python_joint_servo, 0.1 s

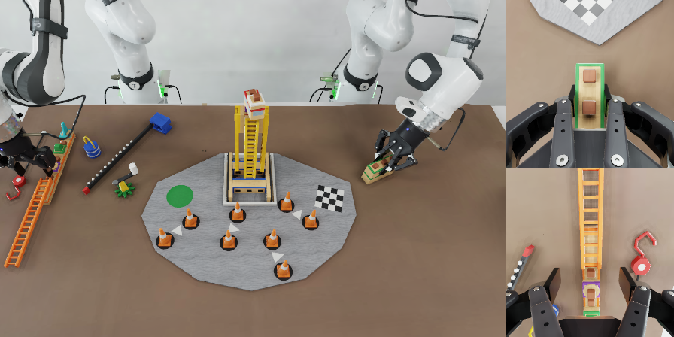R joints -39 1 18 -132 0 133 -18, 483 -581 89, 0 0 -100, -3 -100 0, 71. L joints -66 -28 72 -158 -7 158 79, 440 370 53, 22 -44 -87, -90 -44 -1, 33. Camera 1055 -45 890, -59 4 -81, 3 100 3
right.servo_j([-0.676, 0.010, 0.311, -2.300, 0.005, 2.321, -0.315])
right.gripper.move(0.071)
left.servo_j([-1.155, -0.482, 1.251, -2.754, -0.128, 2.764, 1.382])
left.gripper.move(0.033)

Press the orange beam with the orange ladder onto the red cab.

left.servo_j([-1.146, -0.494, 1.247, -2.756, -0.130, 2.761, 1.383])
